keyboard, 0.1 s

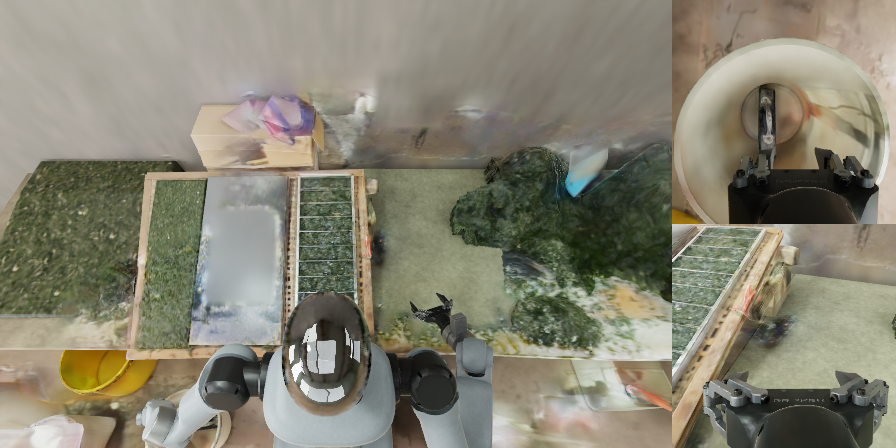R 319 1135 422, -25 55 80, 95 -1 30, 102. L -651 1650 29, -2 99 -12, 17 -11 -98, 50. Camera 1305, 0 84 54, 100 0 0

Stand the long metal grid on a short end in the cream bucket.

L> d2 r8 w2 k1 l1
